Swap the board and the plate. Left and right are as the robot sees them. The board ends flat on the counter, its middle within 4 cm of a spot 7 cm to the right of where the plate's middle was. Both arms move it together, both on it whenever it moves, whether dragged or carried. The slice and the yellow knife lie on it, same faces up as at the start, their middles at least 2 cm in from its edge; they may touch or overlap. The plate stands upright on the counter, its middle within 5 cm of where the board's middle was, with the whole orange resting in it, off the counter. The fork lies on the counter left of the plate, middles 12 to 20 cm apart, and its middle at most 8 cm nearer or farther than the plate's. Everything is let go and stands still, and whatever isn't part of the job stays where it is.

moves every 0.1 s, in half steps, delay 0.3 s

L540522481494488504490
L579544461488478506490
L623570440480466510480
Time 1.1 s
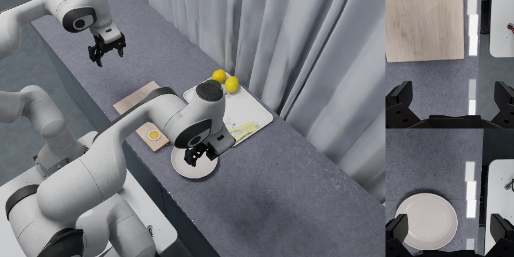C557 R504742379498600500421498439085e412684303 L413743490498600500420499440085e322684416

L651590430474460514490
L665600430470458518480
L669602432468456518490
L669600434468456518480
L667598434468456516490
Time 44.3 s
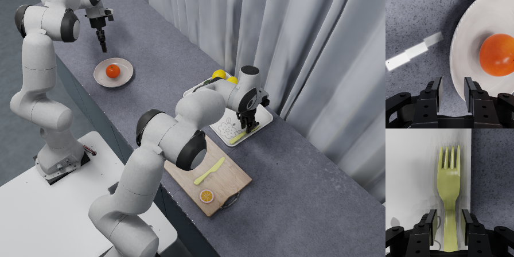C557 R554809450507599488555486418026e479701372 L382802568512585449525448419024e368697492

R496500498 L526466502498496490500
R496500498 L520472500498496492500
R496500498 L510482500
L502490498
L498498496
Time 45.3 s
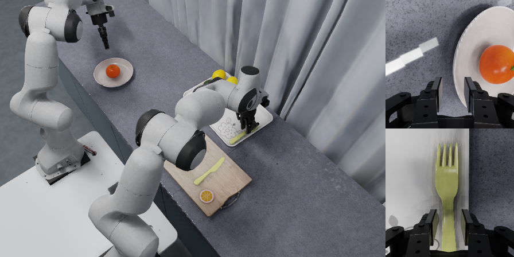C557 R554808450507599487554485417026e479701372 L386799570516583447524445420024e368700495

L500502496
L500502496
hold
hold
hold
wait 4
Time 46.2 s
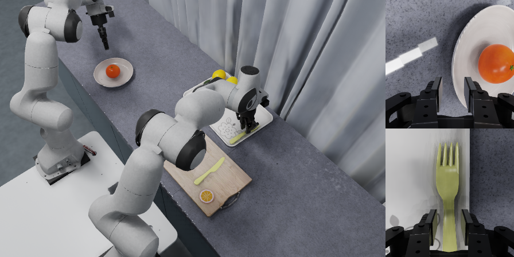C557 R554808450507599487554486417026e479701372 L386799569516583447524445420024e368700495

hold
L502526488
L506550474
L509564464
L513566456
L511550462
L508534472
L504516482
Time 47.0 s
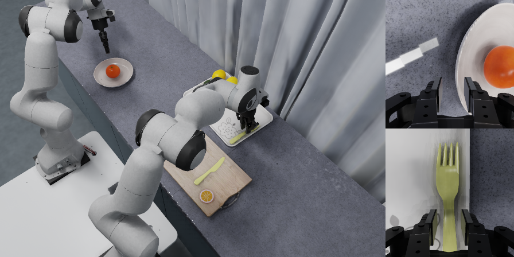C557 R554808450507599488555486417026e479701372 L387807566516583447526445421024e369699494

L502508490
L502504494
L502504494
L502504496
L502502498
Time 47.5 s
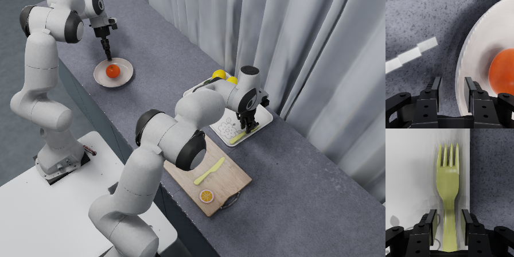C557 R554808450507599488554486417026e479701372 L388812562516583447526445421024e370699493

L502500500502504498476
L502500500502504498476
L502500500500502498476
L502500500500502500492
L500502500500500500495
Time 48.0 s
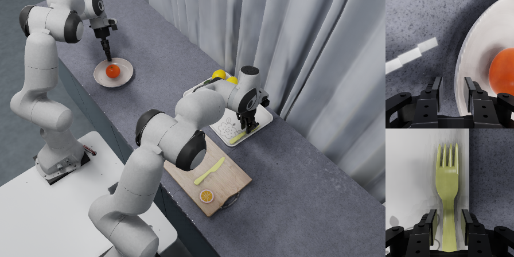C557 R554808450507599488554486417026e479701371 L388812562516584447525445420008e370698493

L500500500500500500495
L500500500500500500495
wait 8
R498508500500498500500 L500472500
R496516500500496500500 L502442498
R498522500 L531426464
R500526500 L557416429
R502524500 L588434387
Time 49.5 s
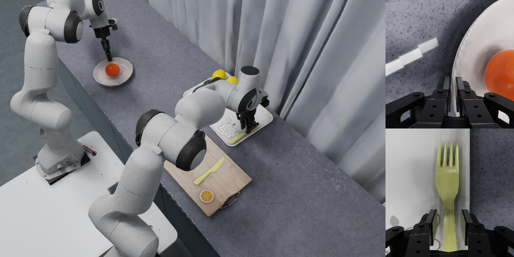C557 R554809450507599488555486417026e479701372 L388811562517584448524446420005e370697491

R504524500 L608458358
R506522502 L616480342
R506520502 L618492340
R506518502 L614496342500494504495
R506516502 L612494346500494502495
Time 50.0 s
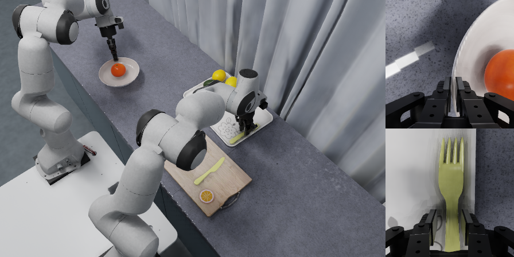C557 R553813450507599488555486418026e479702372 L404801546516584447522445419005e369689480

R504516504 L610490352500494502495
R502518506 L612490354
R502518508 L610492358500494502495
R500520510 L610496362500494502495
R500520512 L586512393
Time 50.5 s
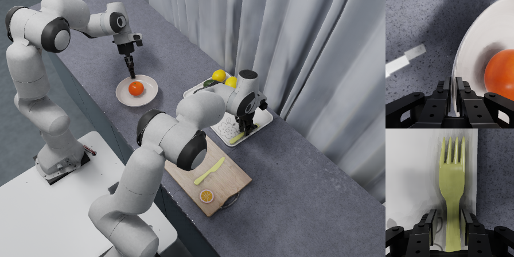C557 R553813450507599488555486418026e479702372 L428802516516583447522445420005e370682466

R498520512 L561528425
R500518512 L531534464
R500518510 L510534492500494502495
R500516510498498498473 L504528506500494504495
R500516510498498498473 L506524510
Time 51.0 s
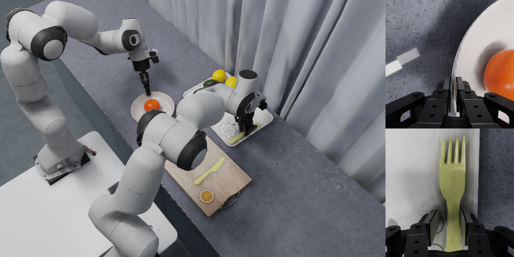C557 R552814450507599488555486418026e479702372 L444805495516584447522445419005e371680459

R500516508498498498474 L510522510
R502518504498500500482 L512520508
R500520502498500500484 L512516508
R500520502498500500484 L512512508
R500520502498500500484 L512508506
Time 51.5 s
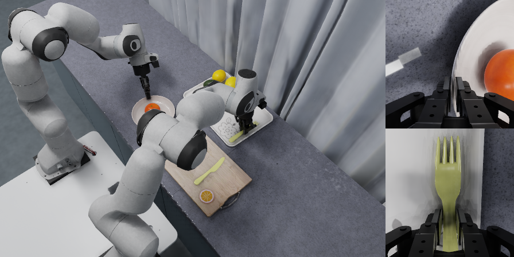C557 R552813451508599489556486418016e479702372 L443809495516584449524446419005e372680459

R500520502 L514504506
R500520502 L514504506
R500520502 L512504506
R500520502 L512502508
R500520502 L510502508
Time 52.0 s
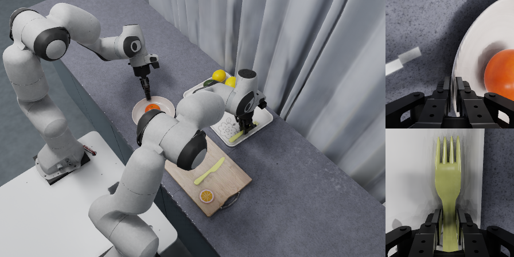C557 R552813451508599489556486418016e479702372 L443811495516584448525446420005e373681460

R500520502 L508500506
R500520502 L504498504
R500520502
R500520502 L496496498
R500520502 L496496498
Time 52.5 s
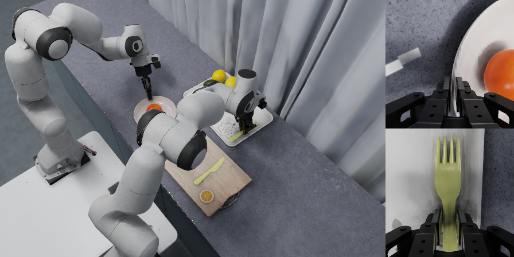C557 R552813451508599489556486418016e479702372 L445811496516584448525446420005e374682461

R500520502 L496496496
R500520502 L496496496
R500520502 L496496496
R500520502 L498496498
R500520502 L498496498
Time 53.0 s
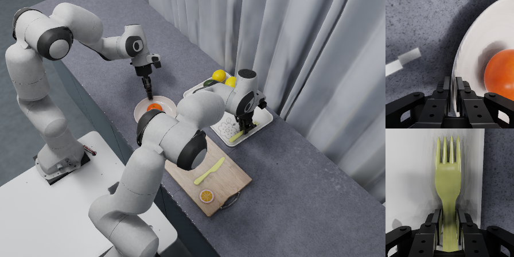C557 R552813451508599489556486418016e479702372 L445811496516584448525446420005e374682461

R500520502 L498496498
R500520502 L498496498
R500520502 L498496498
R500520502 L498496498
R500520502
R500520502
R500520502
R500520502
R500520502
R500520502
R500520502 L496502498
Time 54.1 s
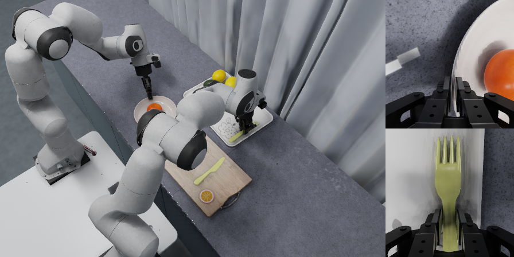C557 R552813451508599489556486418016e479702372 L445811496516584448525445420005e374682461

R500520502 L496502498
R500520502
R500520502
R500520502
R500520502
R500520502
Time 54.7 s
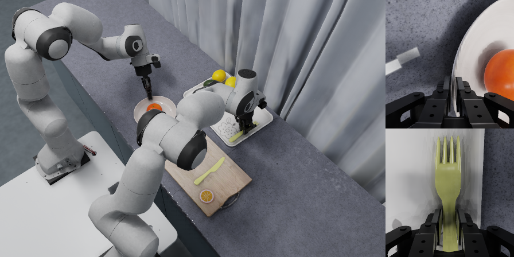C557 R552813451508599489556486418016e479702372 L444811496516584448525445420005e374681461

R500492502
R500464502 L500500502
R478430512500500502490 L500500502500500500518
R456398519 L500500502500500500518
R403400535502500504490 L496478516500500500518
R361414546 L492458530500500500507
R327440553502500506490 L487438542
R311462553 L483428552
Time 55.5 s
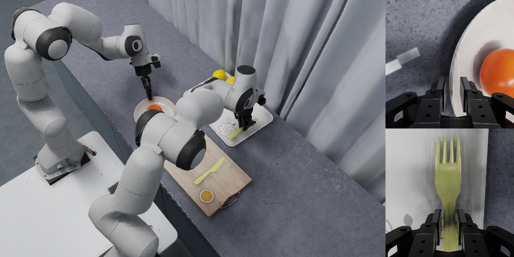C557 R549806455508599491557488419016e477700372 L444810496516584448525445420023e373681460

R309474549500500506490 L457426573510504506515
R315474545500502506490 L435432591520504510515
R321472543500502506490 L410434607530504512530
R327470543502502506490 L398432615534502514518
R327468545502502506490 L390432618536502515531
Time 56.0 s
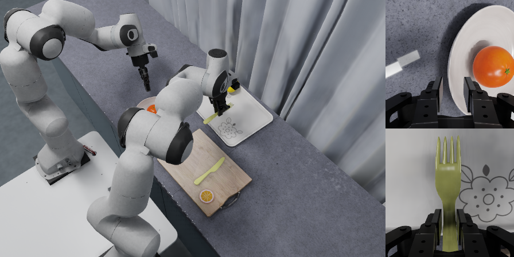C557 R517799469507600493558491419016e467694371 L440798504517585450525447419036e367679458

R327470545502502506490 L388434618536502517518
R327472547500502506490 L390438620536502517530
R327472549500502508490 L390444622538500517518
R329476554500502508490 L392450626538500517515
R331478558500502508490 L392454630540500517500
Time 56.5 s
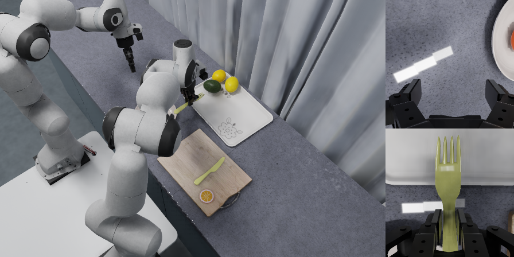C557 R484796482505600496559494420016e458693373 L421785525511595470528468409070e358676452

R331490564500502508490 L394460628538502515500
R331502570498502508490 L398464625538502515500
R337526572498502506490 L431478589526504512500
R341544574498502506490 L459490555516506508500
R377564562 L486500530506508506500
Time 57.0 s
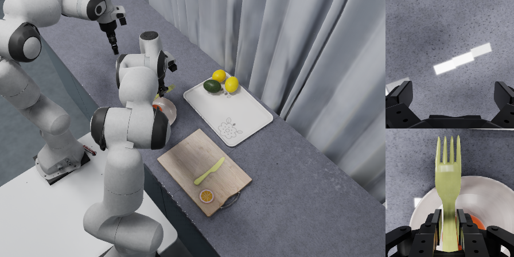C557 R451793492503600500560498420016e450695378 L401776547504600494531493405085e352676448

R411576553 L496504520504508506500
R455578539 L496504518504508506500
R484574530 L496504518504508506500
R502558522 L498504516502506504500
R506542518 L500506514
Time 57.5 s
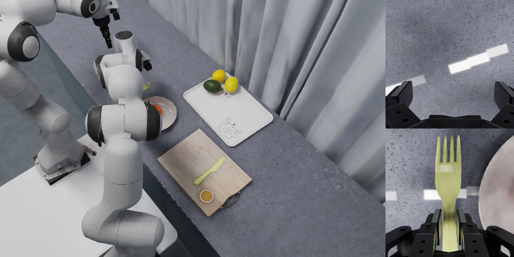C557 R427804500499600499560500420016e445703387 L396774552502600499532499405085e351676448

R506524514 L502506512
R504514514 L502506510
R504510512 L500506508
R504512512 L500504504
R504510512
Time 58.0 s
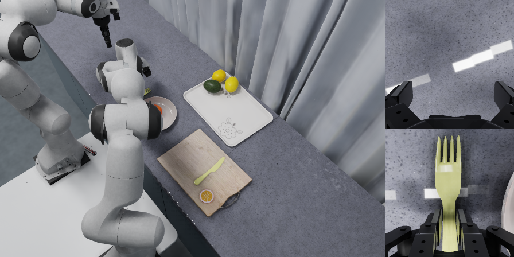C557 R426813502499600499559500420016e445708391 L395774554501600500529500404085e352676448

R504508512
R504508510 L500496498
R504508510 L500496496
R504508510 L500498496
R504508510 L500498496
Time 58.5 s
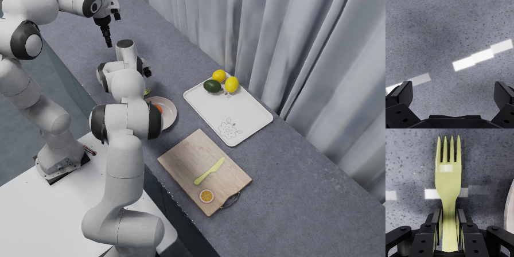C557 R427814502499600499559500419016e445708392 L396775555500600500529500404085e352676450

R502508510 L500498496
R500506508 L500498496
R500506504 L500498496
R500506502 L500498496
R502506500 L500498496
R502506498 L500498496
R502506496 L500498496
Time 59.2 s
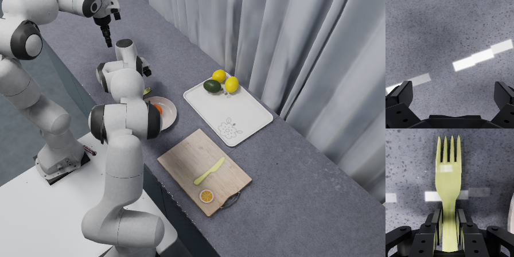C557 R427814503500600500559500419016e444709392 L396775555500600500529500404085e352676450

R502506496 L500498496
R502506496 L500498496
R502506496 L500498496
R502506496 L500500496
R502506496 L500500496
R502506496 L500502496
R502506496 L500502496
R502506496 L500502496
R502506496 L500502496
R502506496 L500500496
R502506496
R502502496
R502496496
R502496496498500500514
R502494496498500500512
R502454496498500500512
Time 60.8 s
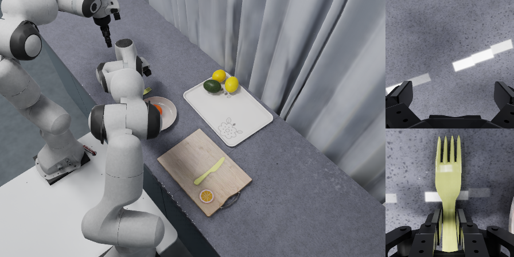C557 R427814504500600500559500419016e444709392 L395775554500600500529500404085e352676449

R500414496498500500506
R506364488498500500540
R510324474498498500540
R513302460498498502540
R513296450498498504540
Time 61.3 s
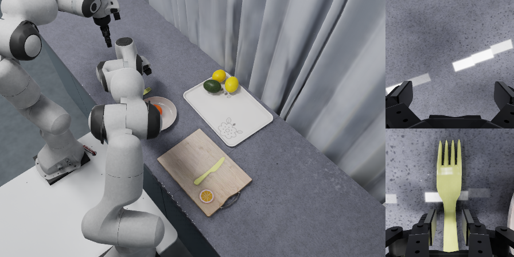C557 R428809505501600500559500419029e444707391 L395775554500600500529500404085e352676449

R507350452496496506533
R501410460496496508522
R494462468496494510510
R490490474494494510500
R488496474494494510500
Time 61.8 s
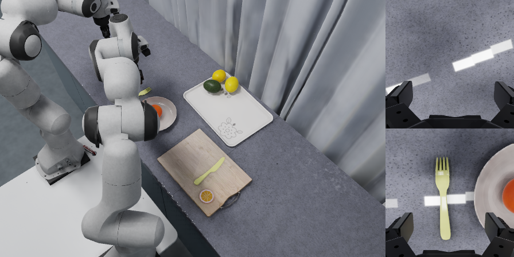C557 R431779503505600502557499418084e443699384 L395775554500600500529500404085e352676449

R488494476496494510500
R492490480496496508500
R496488482498498506500
R500488486
R500488488
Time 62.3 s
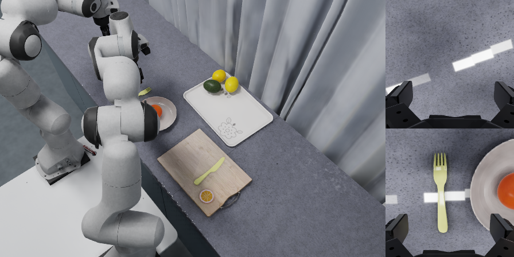C557 R430780501501600500559499419085e444698383 L395775554500600500529500404085e352676449

R500492490
R498496494
hold
hold
R500504504
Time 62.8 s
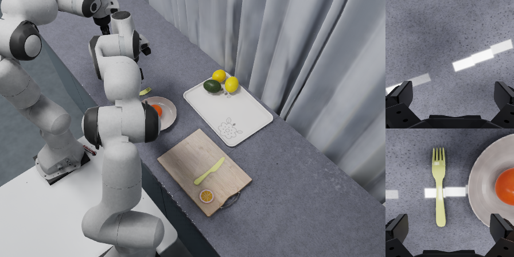C557 R430778499500600499559500420085e444697381 L396775554500600500529500404085e352676449

R500502504
R500502506
R500502506
R500502506
R500502506
R500502506
R500502506
R500502506
R500502506
R500502506
R500502506
R500502506
R498502506
R498502506
R498502504
R498500504
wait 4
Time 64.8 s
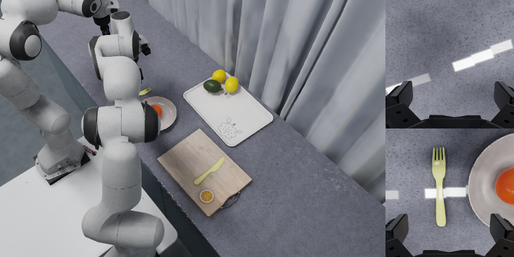C557 R430778499500600500559500419085e444697381 L396775554500600500530500404085e352676449

done
